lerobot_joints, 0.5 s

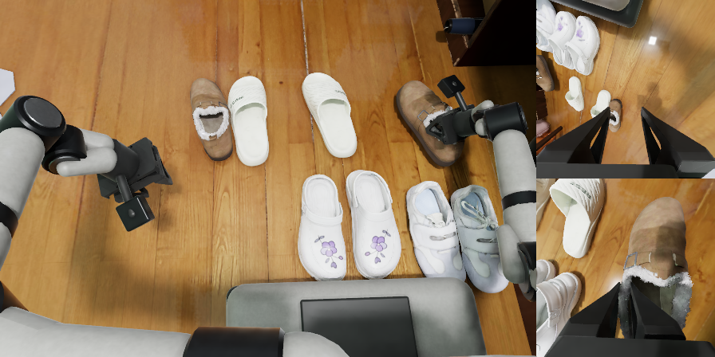R joints -13 13 3 -78 -21 51 -55, 551 -266 106, 36 34 -87, 42 -89 -18, 15. L joints -58 74 -64 -81 -51 -67 -18, 357 348 294, 0 -33 -94, -32 89 -31, 48. Camera 75 167 977, 39 -3 -92, -5 -100 1
{"right_j1.pos": -13.0, "right_j2.pos": 13.4, "right_j3.pos": 3.0, "right_j4.pos": -78.4, "right_j5.pos": -21.4, "right_j6.pos": 51.4, "right_j7.pos": -54.9, "right_grip.pos": 16, "left_j1.pos": -58.0, "left_j2.pos": 74.1, "left_j3.pos": -64.3, "left_j4.pos": -81.3, "left_j5.pos": -51.0, "left_j6.pos": -67.3, "left_j7.pos": -18.4, "left_grip.pos": 53}

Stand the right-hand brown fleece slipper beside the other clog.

{"right_j1.pos": -13.3, "right_j2.pos": 13.8, "right_j3.pos": 2.7, "right_j4.pos": -78.8, "right_j5.pos": -21.3, "right_j6.pos": 51.2, "right_j7.pos": -55.3, "right_grip.pos": 0, "left_j1.pos": -58.0, "left_j2.pos": 74.1, "left_j3.pos": -64.3, "left_j4.pos": -81.3, "left_j5.pos": -51.0, "left_j6.pos": -67.3, "left_j7.pos": -18.4, "left_grip.pos": 54}
